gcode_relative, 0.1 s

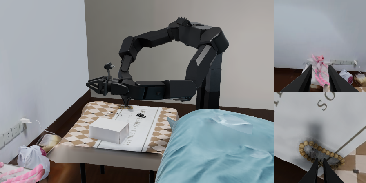R 386 -181 27, 0 -1 -100, 99 12 0, 10. L 711 299 360, 87 -50 5, -50 -87 0, 30. Camera 977 1693 832, -32 -88 -34, -94 34 0

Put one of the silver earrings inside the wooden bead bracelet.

T1 G91 G1 X0.0 Y0.0 Z0.0 A0.0 B0.0 C0.0 S7.5
T2 G91 G1 X0.0 Y0.0 Z0.0 A0.0 B0.0 C0.0 S30.0
